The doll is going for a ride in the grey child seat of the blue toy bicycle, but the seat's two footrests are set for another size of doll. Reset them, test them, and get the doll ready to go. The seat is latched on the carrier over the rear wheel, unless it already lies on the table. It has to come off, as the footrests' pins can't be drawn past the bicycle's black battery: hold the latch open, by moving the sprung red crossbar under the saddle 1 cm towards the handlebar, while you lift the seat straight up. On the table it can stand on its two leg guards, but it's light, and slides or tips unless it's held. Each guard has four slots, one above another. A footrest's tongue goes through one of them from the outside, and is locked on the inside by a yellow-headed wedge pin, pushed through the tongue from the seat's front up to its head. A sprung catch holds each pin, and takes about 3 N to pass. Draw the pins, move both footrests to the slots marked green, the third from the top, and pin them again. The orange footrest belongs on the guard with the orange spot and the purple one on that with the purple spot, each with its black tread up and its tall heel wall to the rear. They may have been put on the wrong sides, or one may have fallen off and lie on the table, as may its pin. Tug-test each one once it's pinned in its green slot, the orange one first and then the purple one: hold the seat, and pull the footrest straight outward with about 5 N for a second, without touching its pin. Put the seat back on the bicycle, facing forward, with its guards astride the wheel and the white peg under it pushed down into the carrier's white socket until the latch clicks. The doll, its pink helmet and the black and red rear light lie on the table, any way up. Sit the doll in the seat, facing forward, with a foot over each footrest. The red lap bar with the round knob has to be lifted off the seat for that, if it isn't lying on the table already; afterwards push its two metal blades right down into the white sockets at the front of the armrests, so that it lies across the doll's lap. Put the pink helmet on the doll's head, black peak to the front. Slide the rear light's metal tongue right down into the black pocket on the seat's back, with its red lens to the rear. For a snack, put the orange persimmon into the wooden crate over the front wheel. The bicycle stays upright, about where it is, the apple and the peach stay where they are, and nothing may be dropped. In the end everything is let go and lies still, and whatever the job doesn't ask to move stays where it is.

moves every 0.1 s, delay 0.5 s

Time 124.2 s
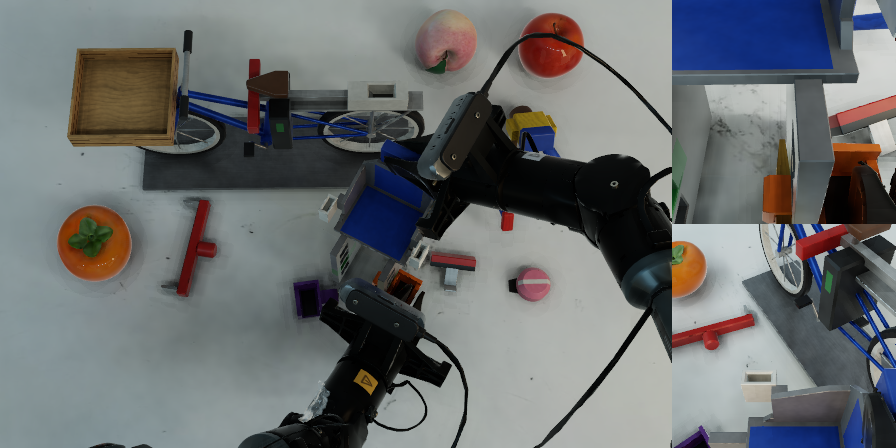C570 R515689337426552543550500587014 L522722310545548576586498450005

R506505510500504500490
R507505510500504500490
R507505510500504500490
R507505510500504499490
R507505510500504499490
R507505510500504500490
R507505510500505500490
R507505510500505500490
R507505510500504499490 L501500499
R506505510500504500490 L503500498
R506505510500504500490 L505500497
R507505510500504500490 L507499496
R507505510500504499490 L508499496
R507505510500504499490 L510499495
R507505510500505500490 L509499495
R507505511500505500490 L509499495
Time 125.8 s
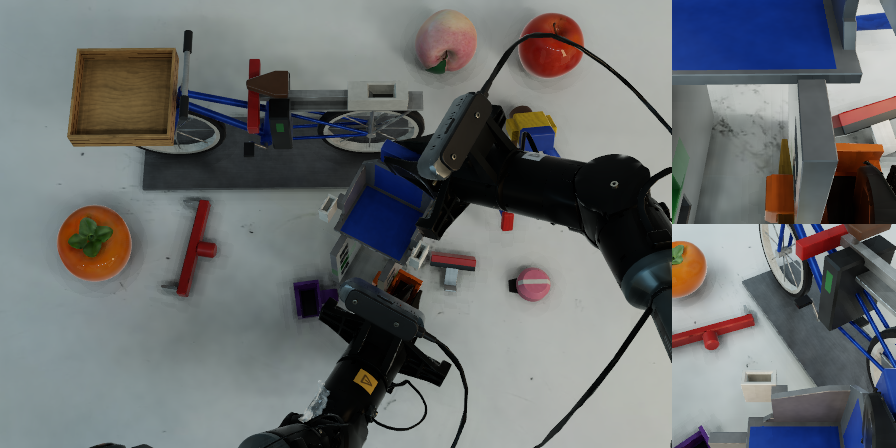C570 R515689337426552543550500587014 L522722310545548576587498450004

R507505510500505500490 L509499495
R507505510499504500490 L509499495
R506505509499504500490 L509499495
R506505510500504500490 L509499495
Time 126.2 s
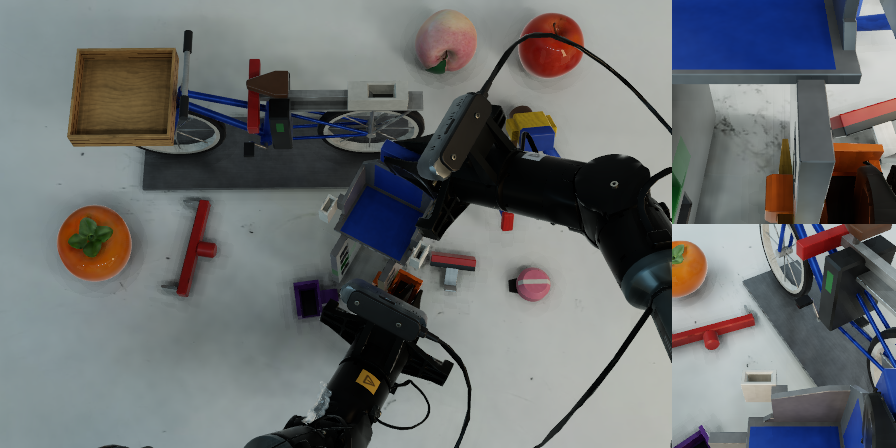C570 R515689337426552543550500587014 L523722310543548577588499452004

R507505511500505500490 L508499495
R507505510500505500490 L509499495
R507505510500505499490 L509499495
R507505510500504500490 L508499495
R506505509499504500490 L508499495
R506505510499504500490 L508499495
R507505510500505500490 L508499495
R507505510500505500490 L508499495
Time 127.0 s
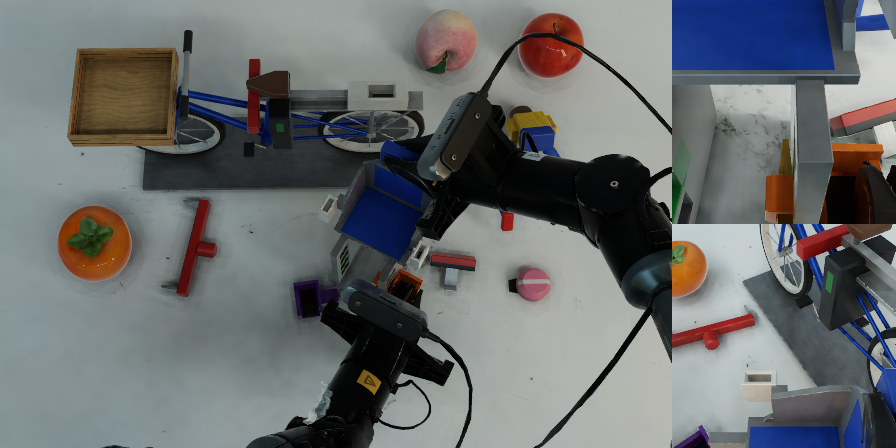C570 R515689337426552543550499587014 L523722310542548577588499452004

R507505510500505500490 L508499495
R506505510499504500490 L508499495
R506505510499504500490 L508499495
R507505510500504500490 L508499495
R507505510500505500490 L508499495
R507505510500505500490 L508499495
R507505510500505499490 L509499493
R507505510499504500490 L510498491
R506505510499504500490 L510498491
R506505510499504500490 L510498492
R507505510500505500490 L510498492
R507505510500505500490 L510498491
R507505511500505500490 L510498492
R507505510499504500490 L510498492500503499500
R506505509499504500490 L510499492
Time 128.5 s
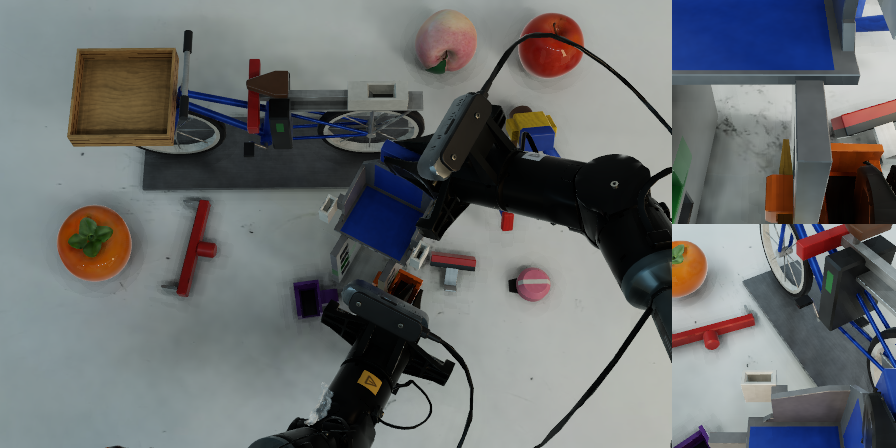C570 R515689337426552543550500587014 L523722310542548577588499453004

R506505510500504500490 L510499492
R507505511500505500490 L510498492499503499500
R507505511500505500490 L510498492499503499500
R507505510500505499490 L510499492499503499500
R506505510500504499490 L510499492499503499500
R506505510499504500490 L510499492499503499500
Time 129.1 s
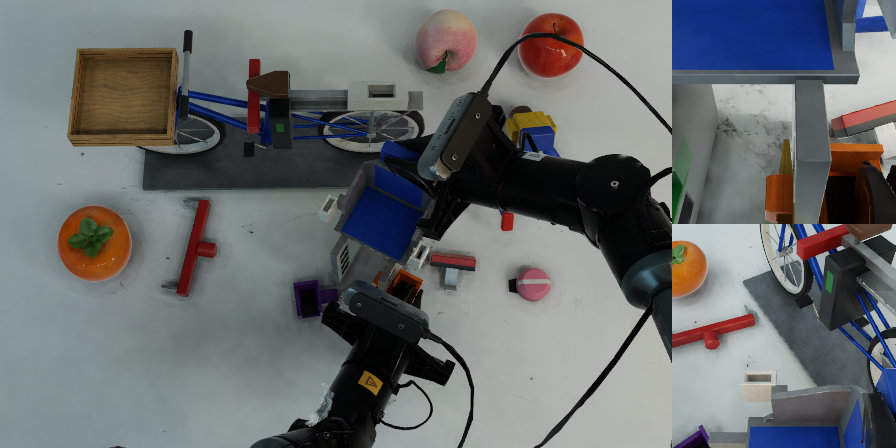C570 R515689337426552542550500587014 L523722310542547578588500453004

R506504510499505500490 L510499492499504499500
R506505510499505500490 L510499492499504499500
R507505511500505500490 L510499492499504499500
R506504510499505500490 L509499492499504500500
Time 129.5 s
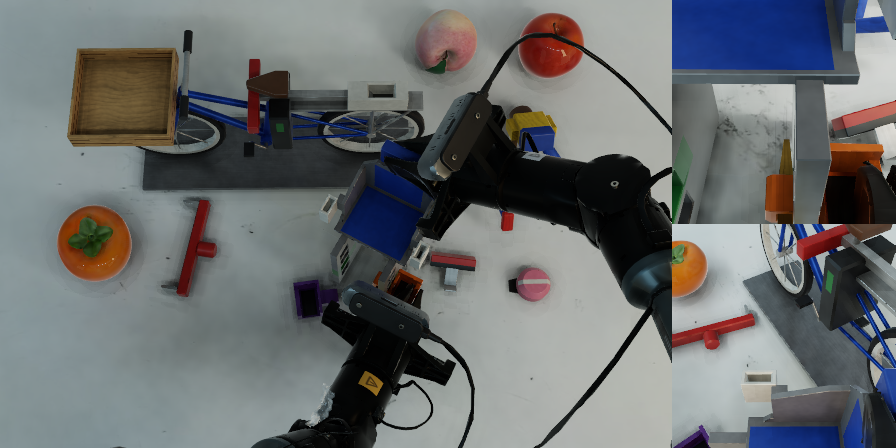C570 R515689337426552542550500587014 L523722310541547578588500453004

R506505510499504500490 L509499492499504499500
R506505510499504500490 L510499492499504499500
R506505510499505500490 L510499492499504499500
R507505511500505500490 L503500496499504500500
R507505511500505500490 L496501501499504500500
R506505510499505500490 L497501501499503499500
R506505510499504500490 L497501500
R506505510500504500490 L497501501499502500516
R506505510500505500490 L497501501499502501516
R507505510500505500490 L497501501499501501511
R507505510500504499490 L494500502
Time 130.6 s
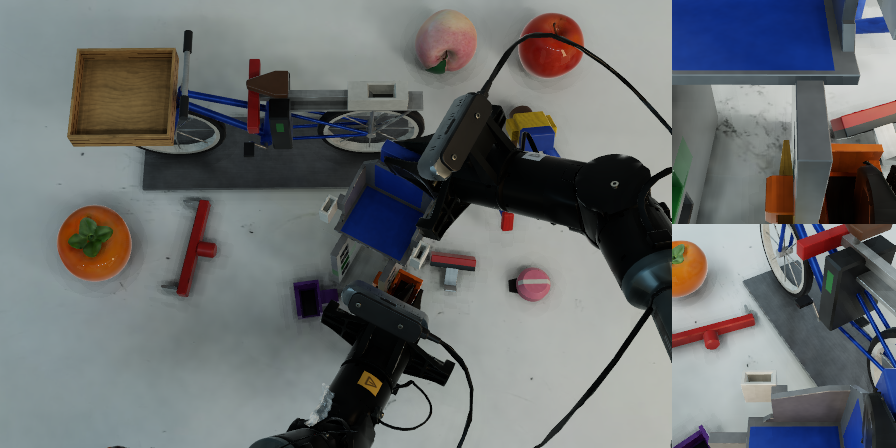C570 R515689337426552542550500587014 L523722310543547577588499452004

R506505510499504500490 L494500503
R506505510499504500490 L495499503
R506505510500505500490 L495499502
R506505510500505500490 L492495493
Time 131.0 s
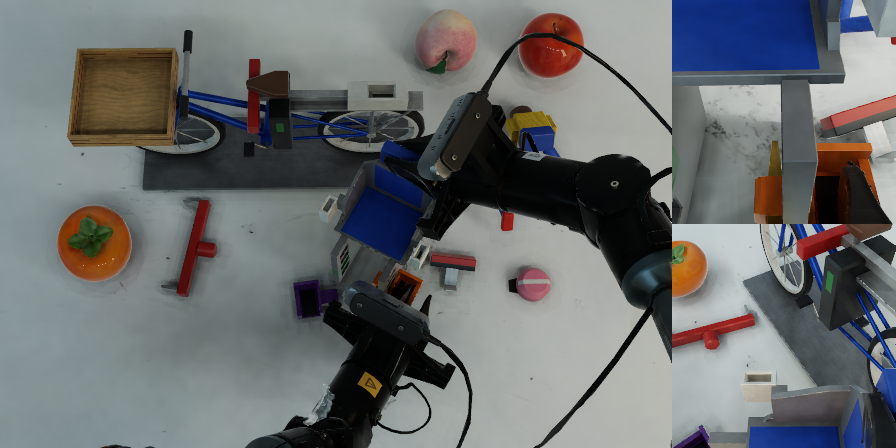C570 R515689337426552542550500587014 L524722309545547576586499450018

R507505510500505500490 L489490483
R506505509500504499490 L486486477
R506505509500504499490 L487484474
R506505510500504500490 L484487475500492498500
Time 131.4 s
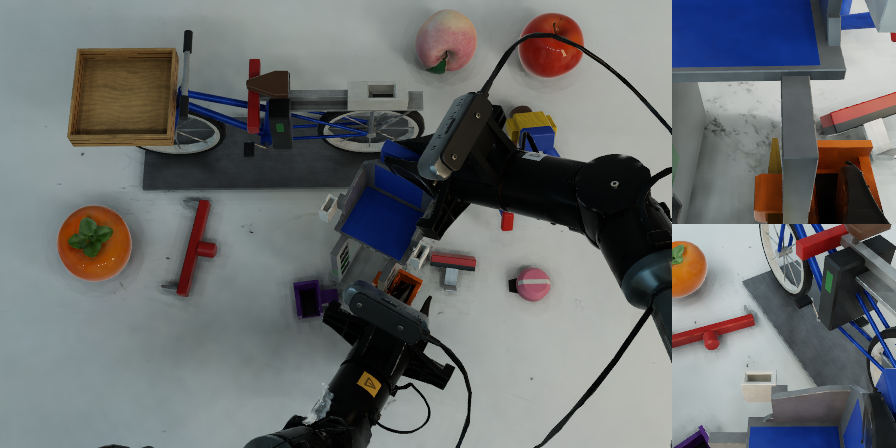C570 R515689337426552543550500587014 L523722310545548576586499450019

R506505510500504500490 L481490478500485497500
R506504510500504500490 L475495483500479497500
R506505510500504499490 L469499487500476498500
R507505510500504499490 L464503492501476500500
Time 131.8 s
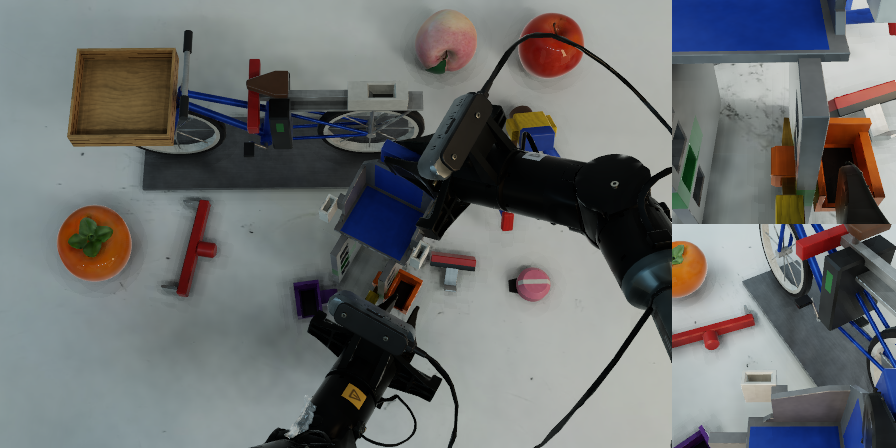C570 R515689337426552543550500587014 L519719305545549575586498449019

R506505510500504500490 L462505494501476502500
R506505510500505500490 L464510499500477503500
R506505510500505500490 L468514502500480504500
R507505510500504499490 L476515503500484503500
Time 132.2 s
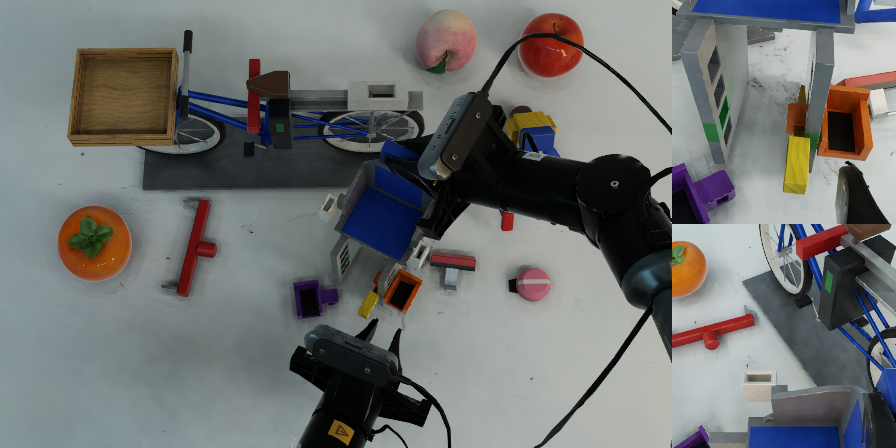C570 R515689337426552543550500587014 L513716298535548581593495463019

R506505509500504499490 L482513504500487503500
R506505509500504500490 L486511505500489502500
R506505510500504500490 L489509505501490502500
R506505510500504500490 L490508505501492502500
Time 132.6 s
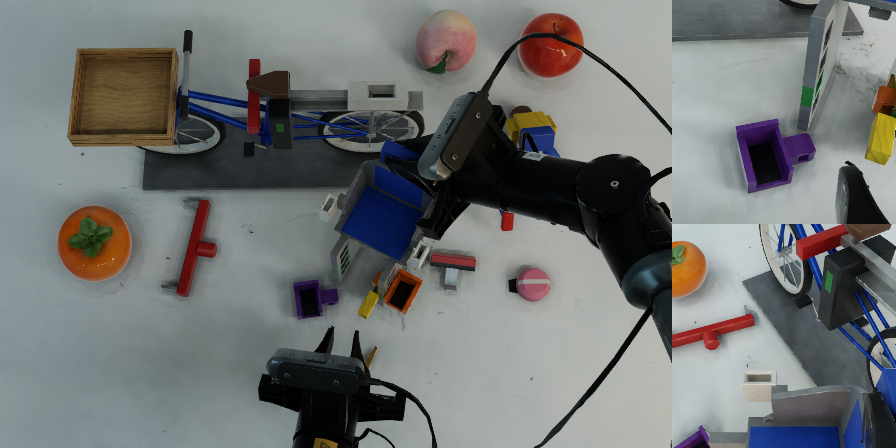C570 R515689337426552543550500587014 L502717297513548587599495488019

R506505510500504499490 L491507505501493501500
R507505510500505499490 L491507505501493501500
R507505510500504499490 L491507505501493501500
R506505510500504500490 L492507505500493501500
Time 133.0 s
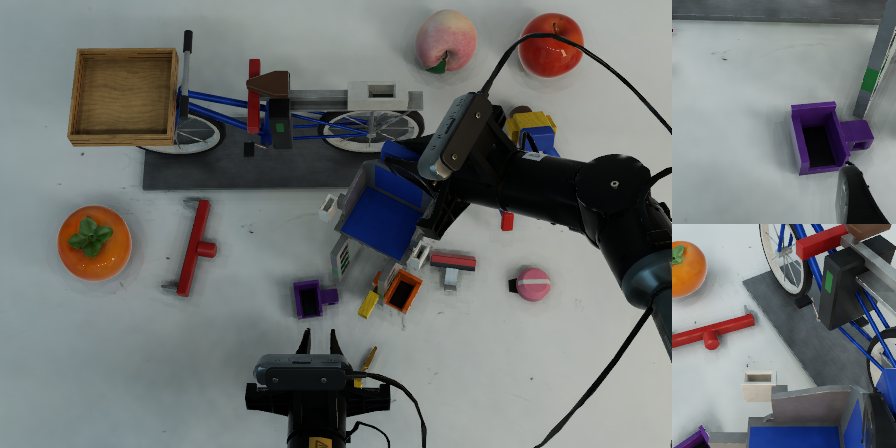C570 R515689337426552543550500587014 L496721298501549587600498500019

R506505510500504500490 L494505503500494501500
R506505510500504500490 L496504502501496501500
R506505510500504499490 L497502501501497501500
R507505510500504499490 L498502501
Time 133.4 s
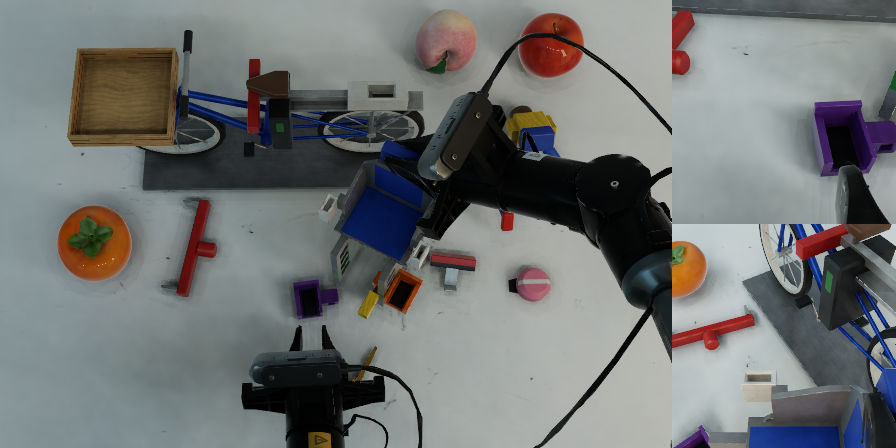C570 R515689337426552543550500587014 L494723300495549587600499506019

R507505510500505499490 L498502501
R506505510500505500490 L498502501
R506505510500504500490 L498501501
R506505509500504500490
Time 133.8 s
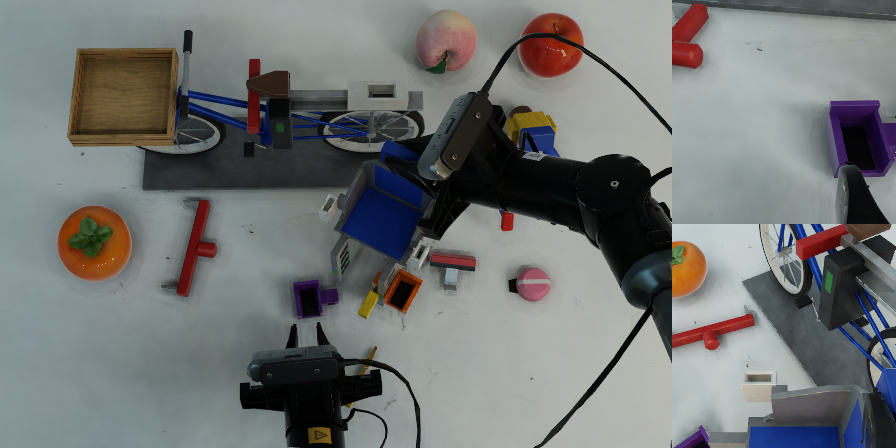C570 R515689337426552543550500587014 L493724301492549587600499510019

R506505509500504499490
R507505510500504499490
R506505510500504500490
R506505510500504500490 L497503506
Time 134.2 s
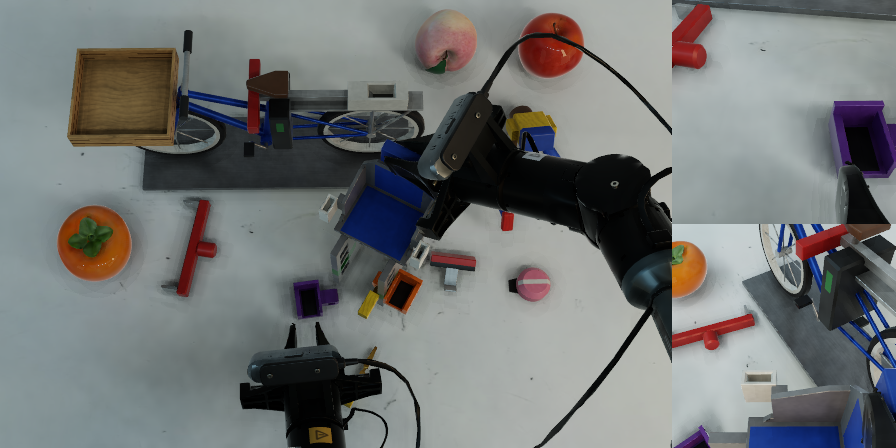C570 R515689337426552543550500587014 L492725301491548587599500511019

R506505510500504500490 L494507512500501501500
R507505510500504499490 L494509516
R507505510500504499490 L497509516500503501500
R506505510500504499490 L499508510499503500500
R506505510500505500490 L501508508499503500500
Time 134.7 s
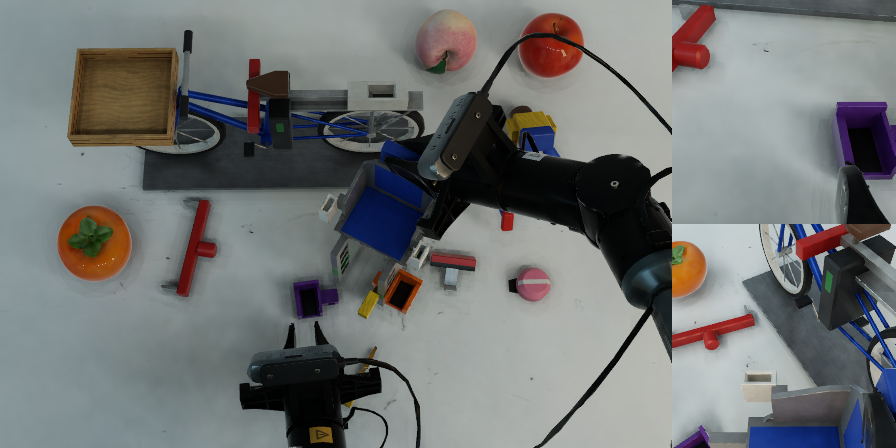C570 R515689337426552543550500587014 L492725301490548587599500512019

R506504510500505500490 L502508507499503500500
R506505510500504500490 L502508508499503500500
R506505509500504499490 L503505505499503500500
R506505509500504499490 L504504505499503499500
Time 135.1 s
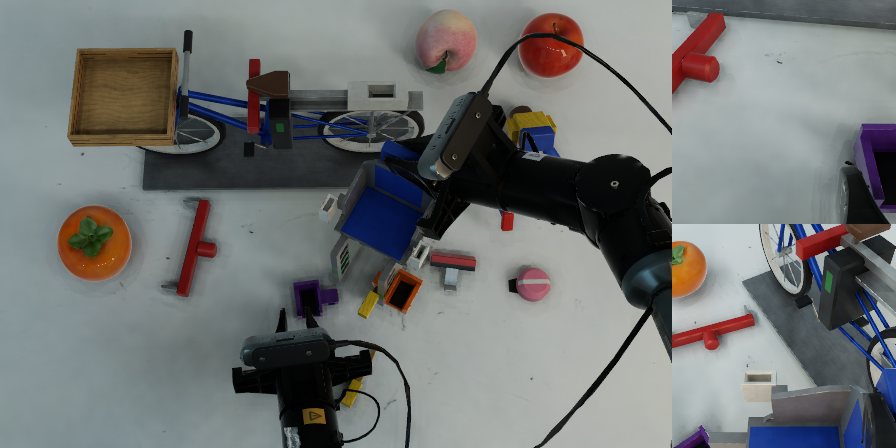C570 R515689337426552543550500587014 L489726306488547587599501513019

R506505510500504500490 L504505506499503499500
R506504510500504500490 L504506507
R506505510500504500490 L504506506
R506505510500504499490 L505504504
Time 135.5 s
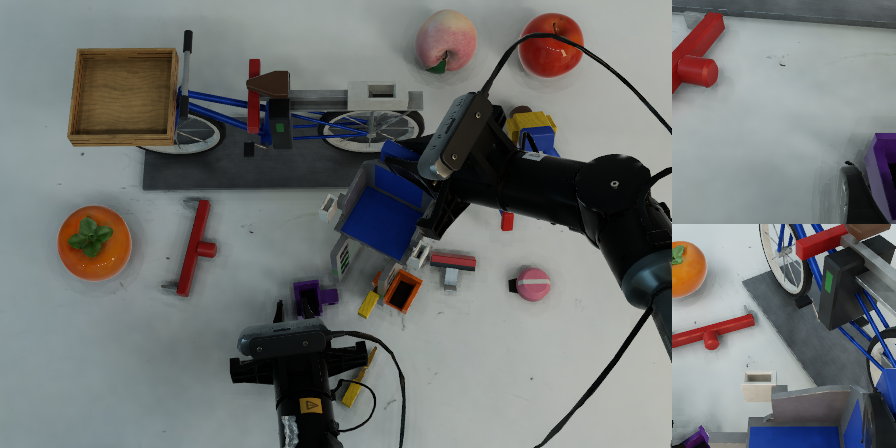C570 R515689337426552543550500587014 L488728309488547587599501513019

R507505510500504499490 L505502502
R507505510500504499490 L505502500
R506505510500504500490 L505502500
R506505510500505500490 L505502500
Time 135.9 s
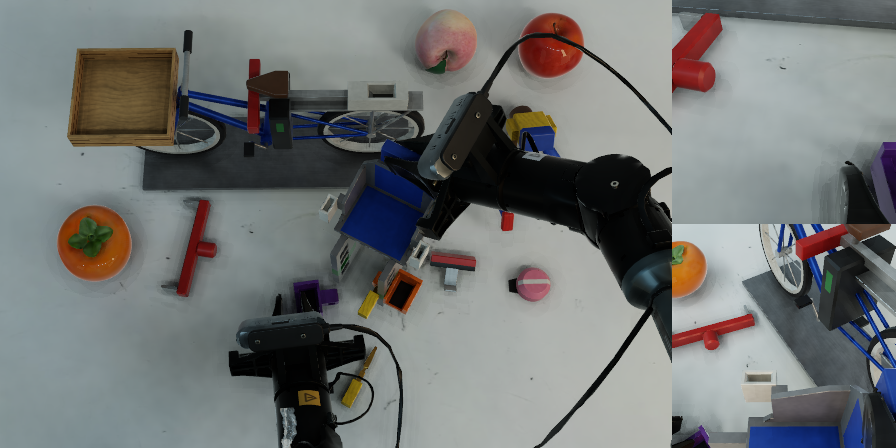C570 R515689337426552543550500587014 L488730311489547588599501513019

R506505510500505500490 L505502500
R507505510500504499490 L504501500
R506505509500504499490 L502500500
R506505509500504500490
R506505510500504500490
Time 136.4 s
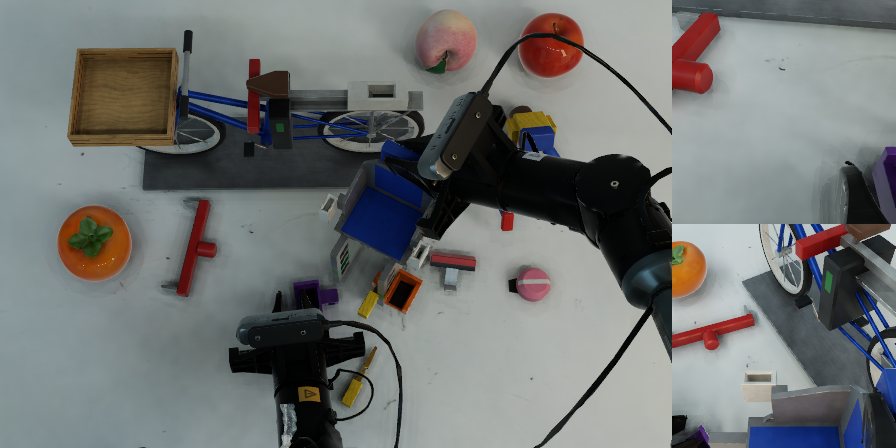C570 R515689337426552543550500587014 L488730311489547588599501512019

R506505510500504500490
R506505510500504499490 L500500500500500500494
R506505510500504499490 L500500500500500500494
R506505510500504499490 L500499500500500500490
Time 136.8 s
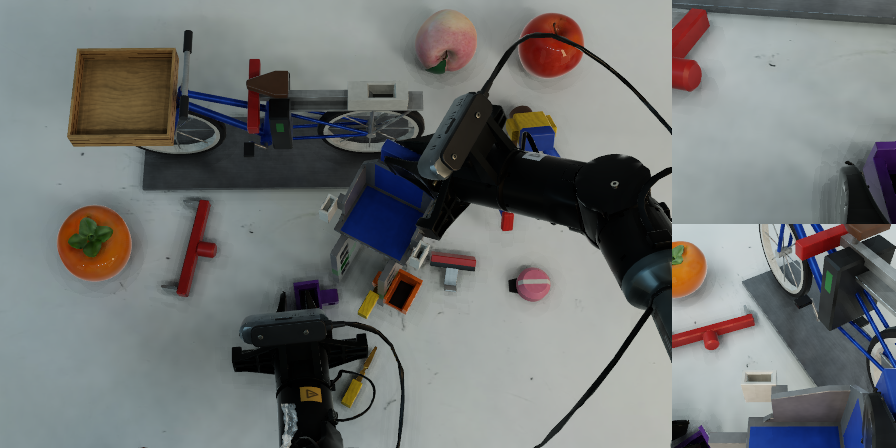C570 R515689337426552543550500587014 L489730311491548587599500510019

R506504510500504500490 L500500500500500500491
R506504510500504500490 L500500500500500500494
R506505510500504500490 L500500500500500500495
R506505510500504500490 L500500500500500500495
R506505510500504499490
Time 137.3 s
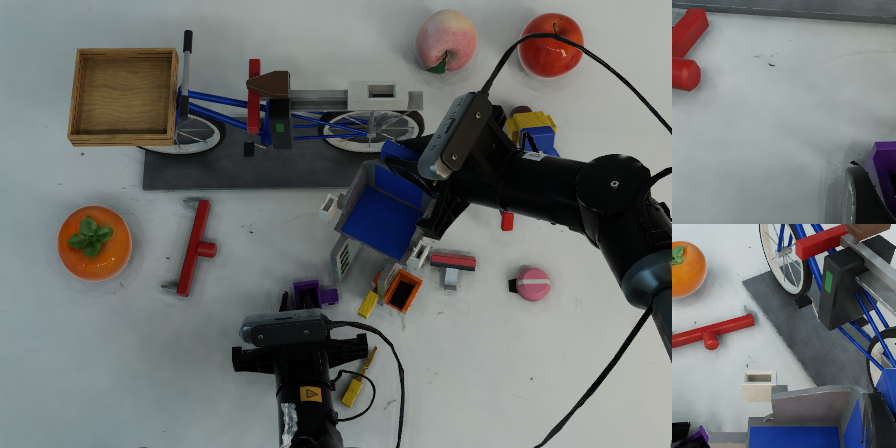C570 R515689337426552543550500587014 L489730311491548587599500510010

R507505510500504499490 L500500500500500500504
R506505510500504499490
R506505510500504500490
R506504510500504500490
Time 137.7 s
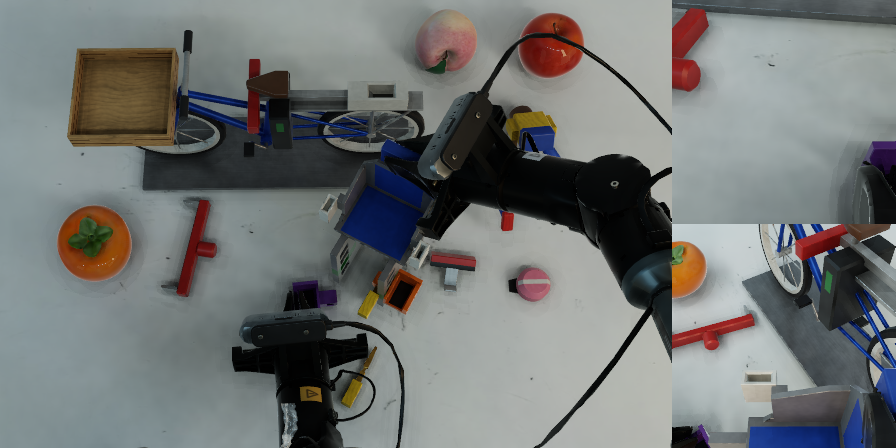C570 R515689337426552543550500587014 L489730311491548587599500510005

R506504510500504500490
R507505510500504499490
R506505510500504499490
R506505510500504500490
R506505510500504500490 L497488501
R506505510500504500490 L494475502
R506505510500504499490 L481474508501505501500
R507505510500504499490 L468481513501508502500
R507505510500504499490 L471492511500507502500
R506505510500504500490 L482494517501511499500
R506505510500504500490 L491492523503515497500
R506504510500504500490 L495492526503518497500
R506505510500504499490 L497493526502520497500
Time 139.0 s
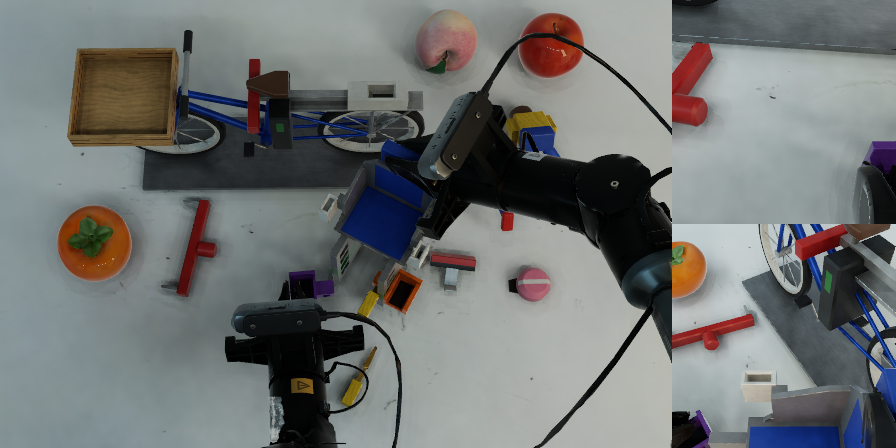C570 R515689337426552543550500587014 L487724313494547588600500507005

R506505510500504499490 L502497520500521498500
R506505510500504500490 L506500515498521499500
R506504510500504500490 L514502510498520500500
R506505510500504500490 L519502506498518500500
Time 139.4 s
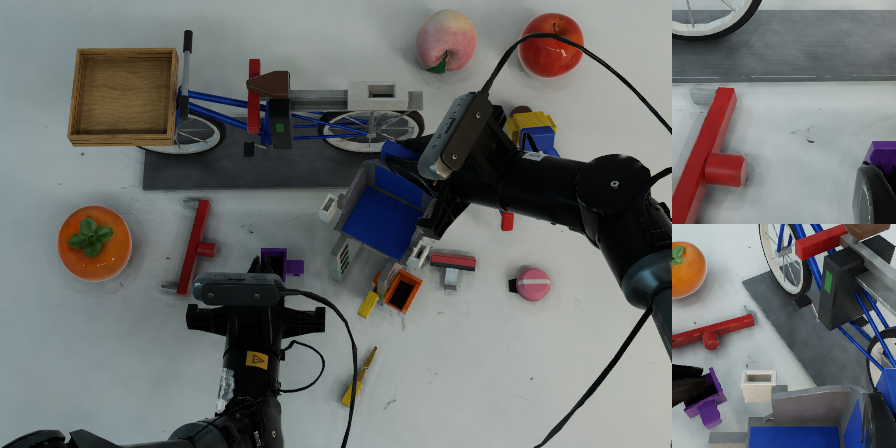C570 R515689337426552543550500587014 L480722321505547588600500495005

R506505510500504499490 L520500505499514500500
R507505510500504499490 L519500503500511500500
R506505510500504499490 L514502502500508501500
R506505510500504500490 L512502502500506500500
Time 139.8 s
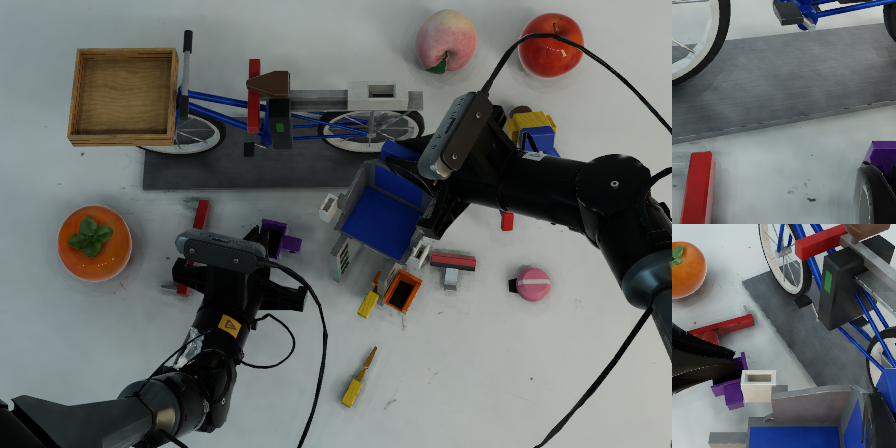C570 R515689337426552543550500587014 L480723328527548584595498470005

R506504510500504500490 L509502502500504500500
R506505510500504500490 L508501500
R506505510500504499490 L508501499
R506505510500504499490 L509500498
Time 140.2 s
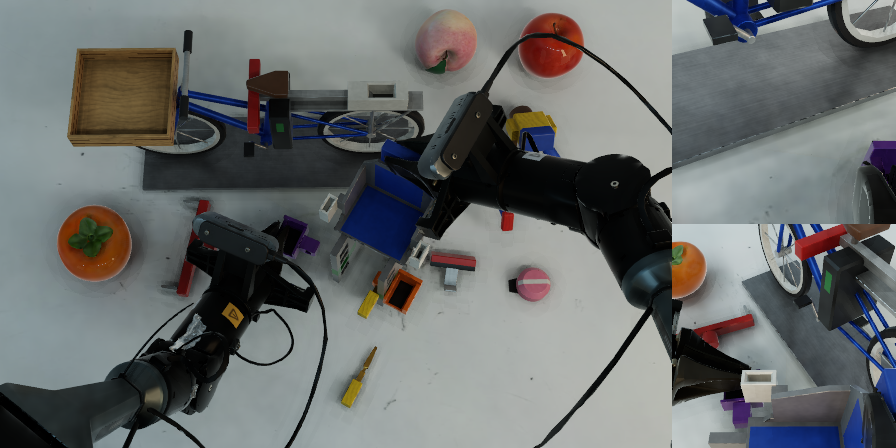C570 R515689337426552543550500587014 L487723329539548578590498457005

R506505510500504499490 L508500498
R506505510500504500490 L505500499
R506505510500504500490 L503501500
R506505510500504500490 L502501500
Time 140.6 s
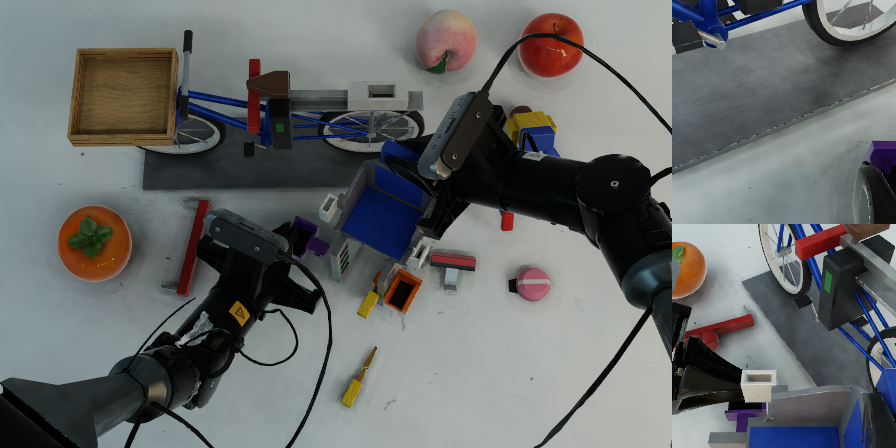C570 R515689337426552543550500587014 L489723329541549577589498454005

R506505510500504499490 L502500500
R506505510500504499490 L502500500
R506505510500504499490 L502500500
R506505510500504500490
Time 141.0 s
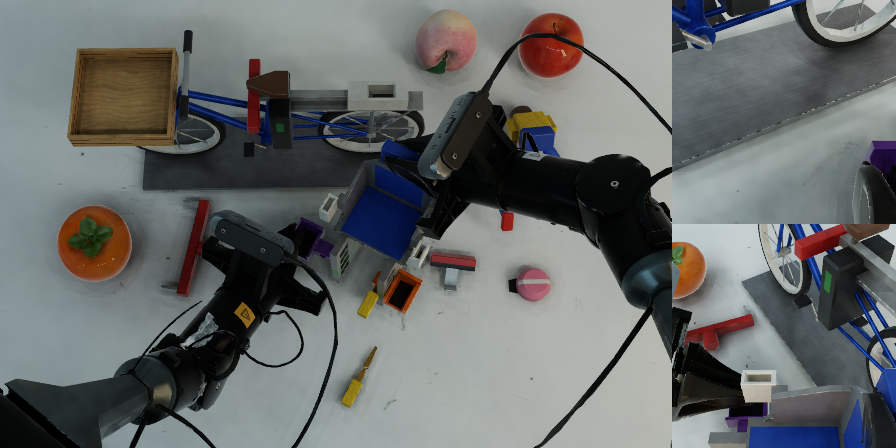C570 R515689337426552543550500587014 L490723329542549577588498454005

R506504510500504500490
R506505510500504499490
R506505510500504499490
R506505510500504500490 L502498499499501501500
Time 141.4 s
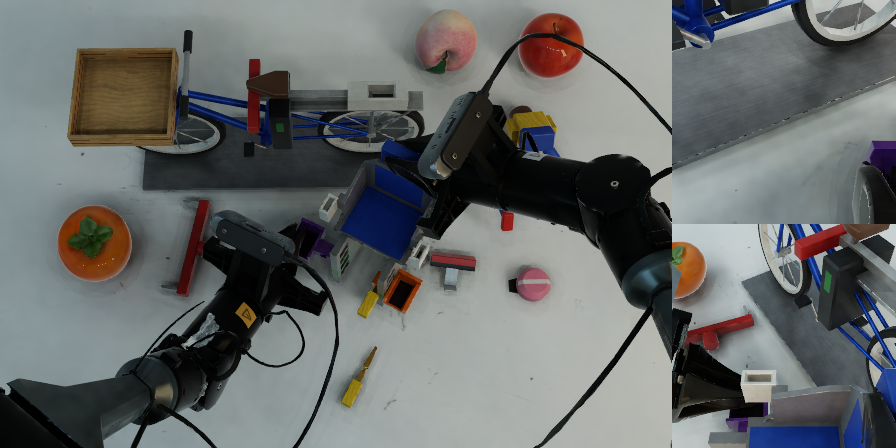C570 R515689337426552543550500586014 L490723329541549577589497454005

R506504510500504500490 L505498497499502501500
R506505510500504499490 L506499496
R506505510500504499490 L507498495
R506504510500504500490 L506497496
R506504510500504500490 L505498496
R506504510500504499490 L504499496
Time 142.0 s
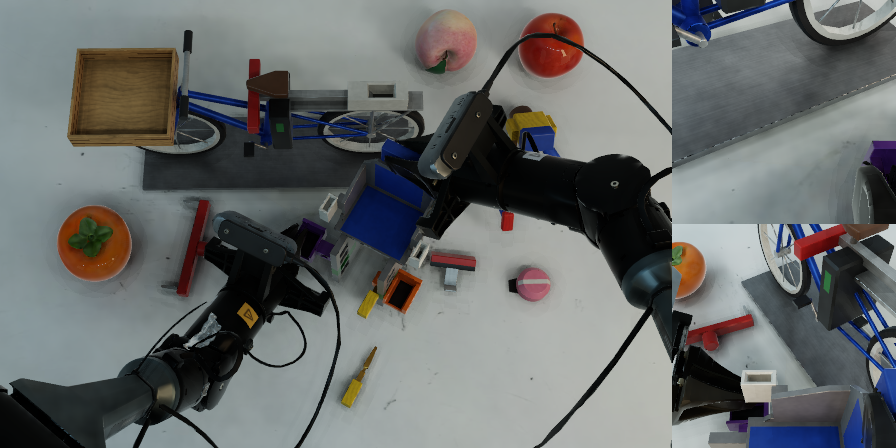C570 R515689337426552543550500586014 L491724328542550576588498453005

R506504510500504499490 L504501495
R506505510500504500490 L505502494
R506505510500504500490 L505503494
R506504510500504499490 L507502493
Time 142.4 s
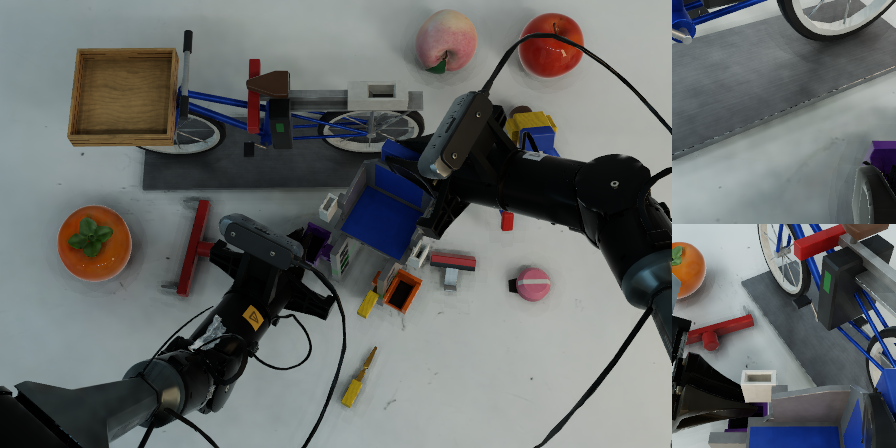C570 R515689337426552543550500586014 L492724327541550576588498453005

R506505510500504499490 L509500492
R506504510500504500490 L509501492
R506505510500504500490 L512500492500503501500
R506505510500504499490 L515499491500504501500
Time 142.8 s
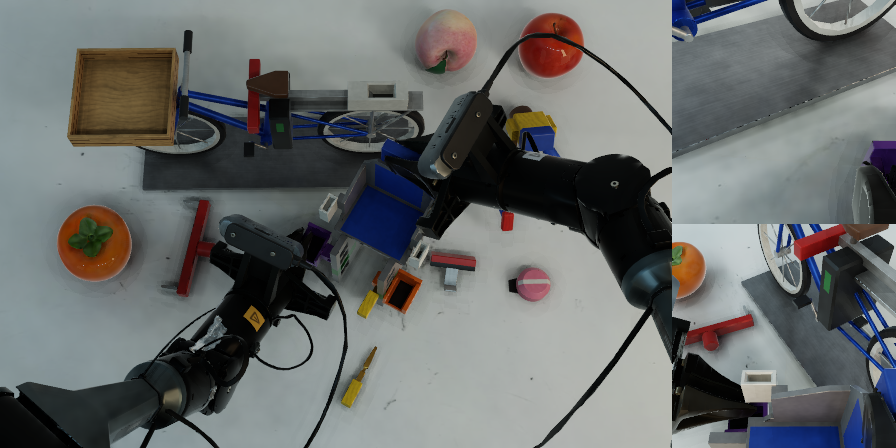C570 R515689337426552543550500586014 L492724327541550577589497454005

R506505510500504499490 L516499491500504501500
R506505510500504500490 L516499491500505501500
R506504510500504500490 L516499491500505501500
R506504510500504500490 L516499492500506501500
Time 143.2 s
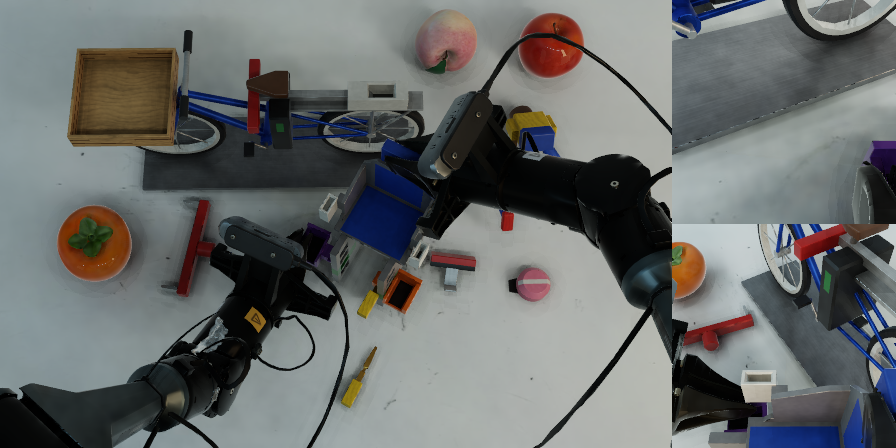C570 R515689337426552543550500586014 L492724327540550577590497456005

R507505510500504499490 L516499492500506501500
R507505510500505500490 L516499492500506501500
R506505510500505500490 L516499492500506501500
R507505510500505500490 L516499492500506501500
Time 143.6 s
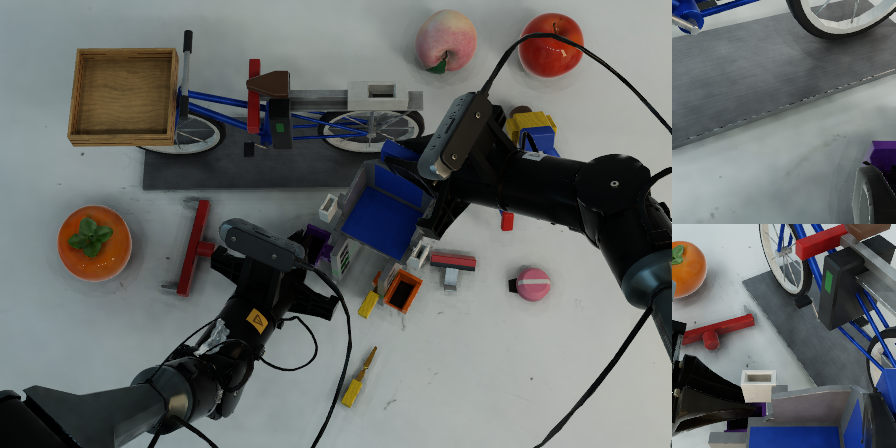C570 R515689337426552543550500587014 L492724327538550578591497458005

R506505510500504500490 L516499492500506501500
R506505510500504500490 L512498494500506500500
R506505509500504500490 L509498497500506500500
R506505510499504500490 L506498498500506500500
R507505510499505500490 L504498499500506500500
R507505510500505499490 L502497500500505500500
R507505510500505500490 L500497501500504500500
R506505510500504500490 L498497502500503500500
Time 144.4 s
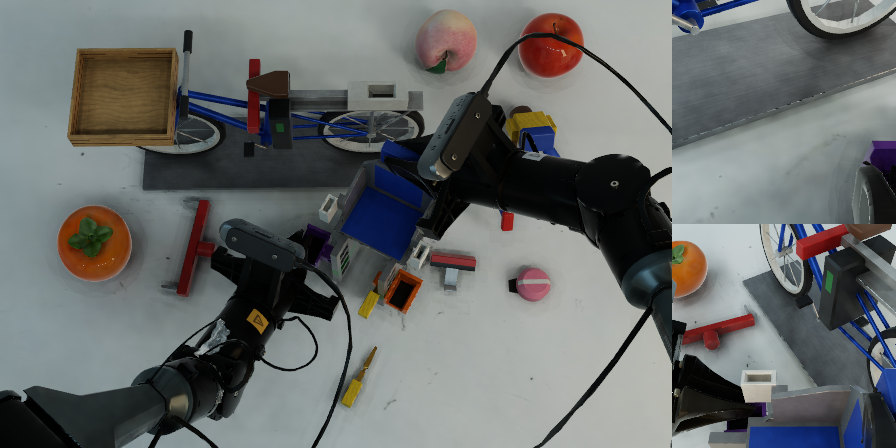C570 R515689337426552543550500587014 L492724327538550578590497457005

R506505510500504500490 L496497503
R506505510500504500490 L496497502
R507505510500505500490 L497497502
R507505510500505500490 L498496501
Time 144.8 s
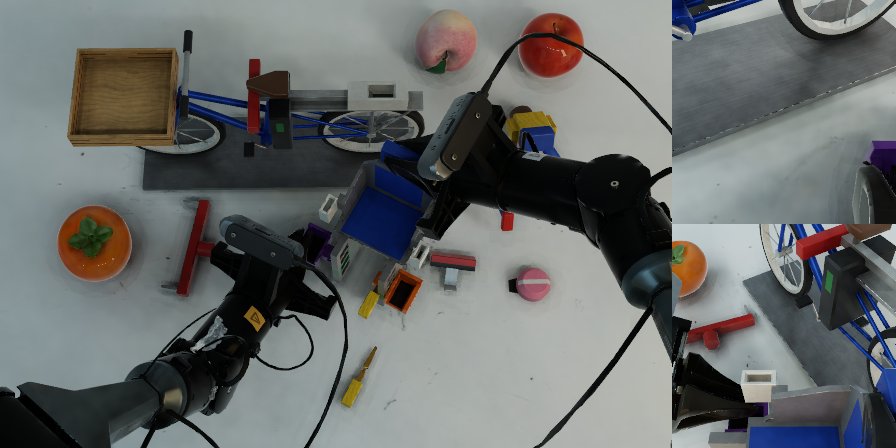C570 R515689337426552543550500587014 L492724327541550576589497454004

R507505510499505500490 L498496501
R506505509499504500490 L498496501
R506505509500504500490 L498496501
R506505510500504499490 L498496501
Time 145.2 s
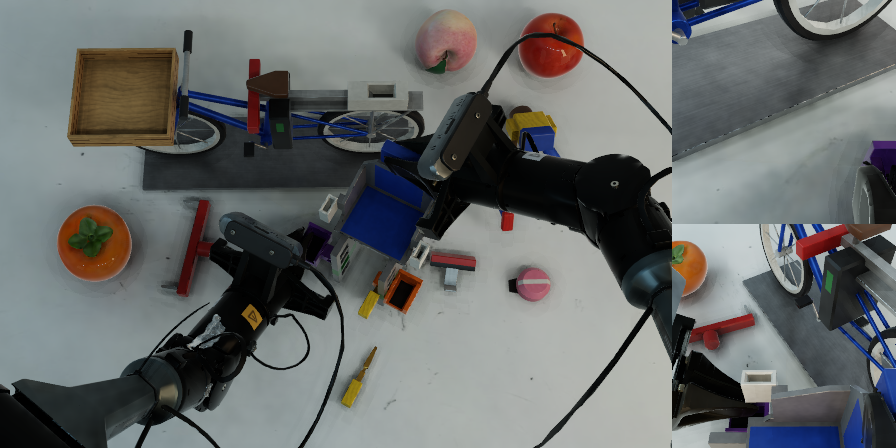C570 R515689337426552543550500587014 L492724328543550575587498452004

R507505510500504499490 L499497501
R506505510500504500490
R506505510500505500490
R506505510500505500490
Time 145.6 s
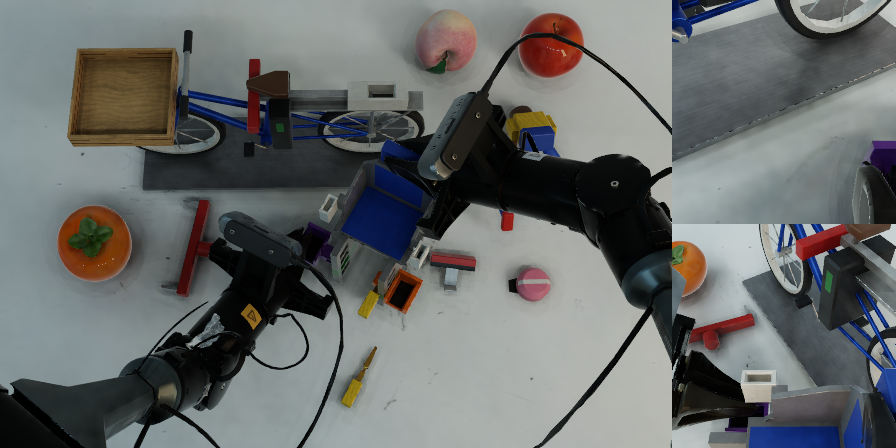C570 R515689337426552543550500587014 L492724328543550575587497451005

R506505510500504499490 L501500499501499499500
R506505509500504499490 L501499498502498499500
R506505509500504500490 L503498497
R506505510500504500490 L505499496
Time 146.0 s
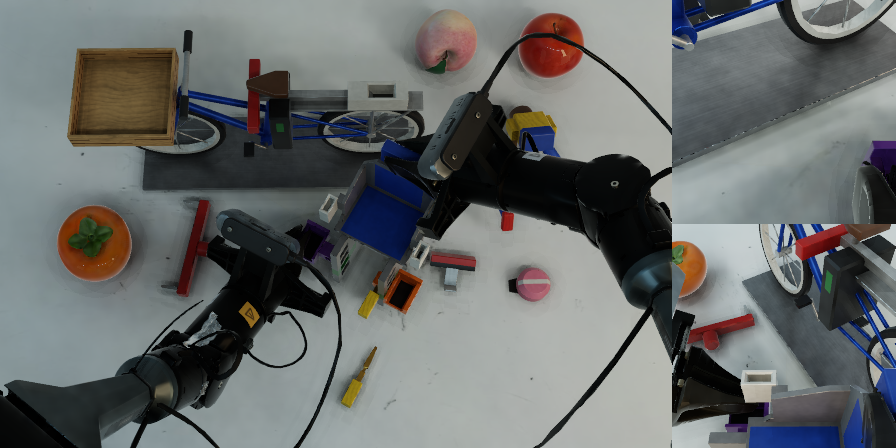C570 R515689337426552543550500587014 L492723328543550575587497451005

R506505509500504500490 L505502495
R506505510500504500490 L505502495
R506505510500504499490 L505503495
R506505510500504499490 L505505494
R507505510500504499490 L505506493
R506504510500504500490 L505507493
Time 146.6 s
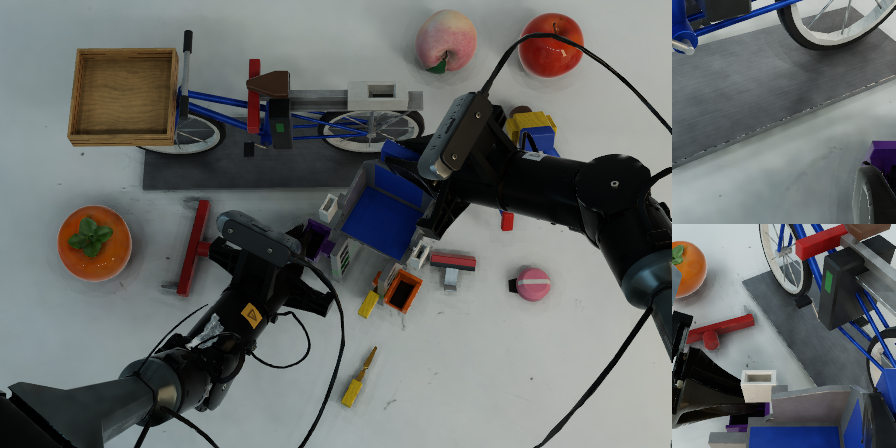C570 R515689337426552543550500587014 L492722328543549576588496453005

R506505510500504500490 L508506492
R506505510500505500490 L510505491
R506505510500504500490 L510505491
R506505510500504499490 L513505491500502502500
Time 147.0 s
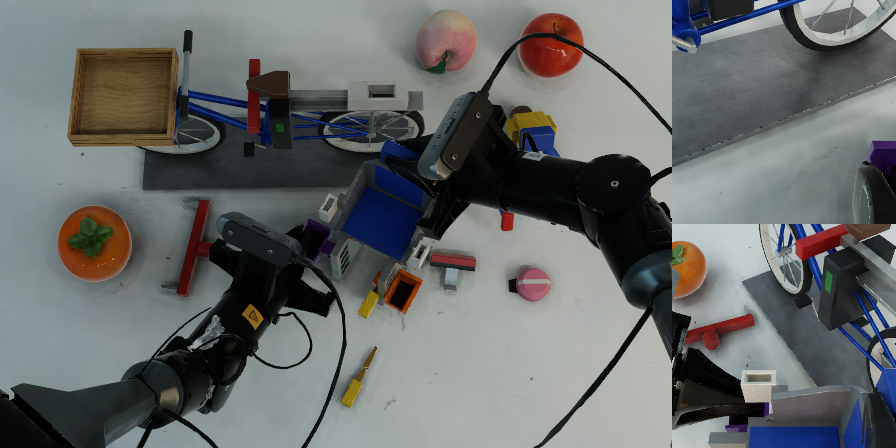C570 R515689337426552543550500587014 L492722328542548577589496454005

R506505509500504499490 L516504490500503502500
R507505510500505499490 L517503490500504502500
R506505510500504500490 L517503490500504502500
R506505510499504500490 L517503491500505501500
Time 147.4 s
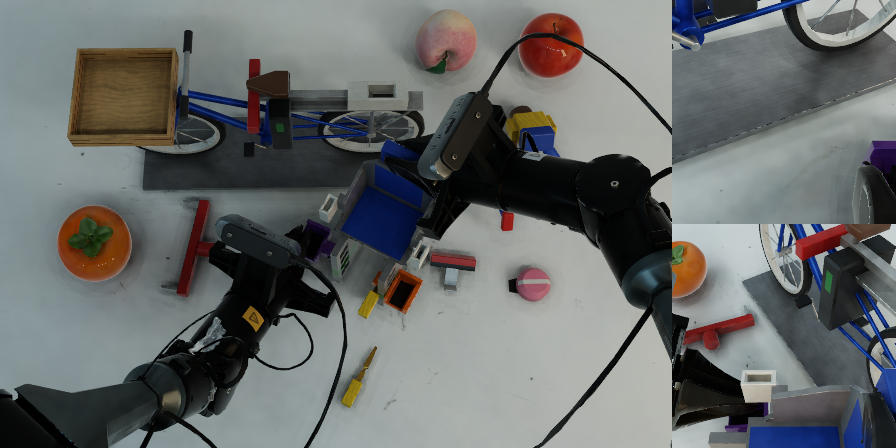C570 R515689337426552543550500587014 L492722328540548578590495456005

R506505510499504500490 L517504491500505501500
R506505510500505500490 L517503491500506501500
R506504510500505500490 L517503491500506502500
R507505510500505500490 L517503491500506502500
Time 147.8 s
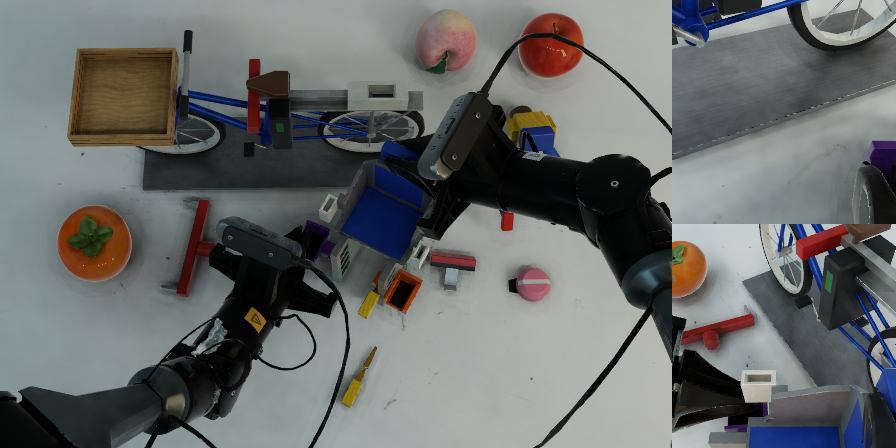C570 R515689337426552543550500587014 L492722327539548579591496458005

R506505510500504500490 L517504491500506502500
R506505510500504500490 L516503491500505501500
R506505509499504500490 L513503493500506501500
R506505510500504499490 L509503495500506501500
R507505510500505499490 L506503496500506502500
R506505510500505500490 L504503497499506501500
R506505510499505500490 L502503498499505501500
R506505510500504500490 L500503499499504501500
R506505509499504500490 L497503499499503501500
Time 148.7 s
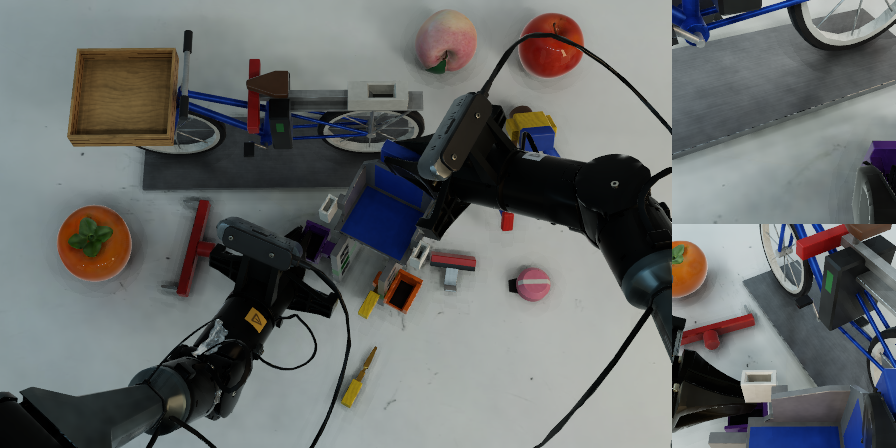C570 R515689337426552543550500587014 L492722327539548579591496458005

R506505510500504500490 L495503500
R506505510500504500490 L495503500
R507505510500505499490 L495503500
R507505510500505499490 L495503499
